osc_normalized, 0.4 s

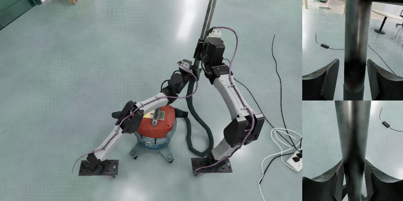R 514 -250 698, 99 -2 -16, -4 -100 -9, 34. L 482 -248 593, 74 -62 26, -67 -70 23, 51. Camera -155 14 1260, 53 0 -85, -2 -100 -1

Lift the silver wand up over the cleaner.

[0.001, -0.004, 0.002, 0.000, 0.000, 0.000, 1.00, 0.007, 0.025, 0.047, -0.001, 0.008, -0.004, -0.06]
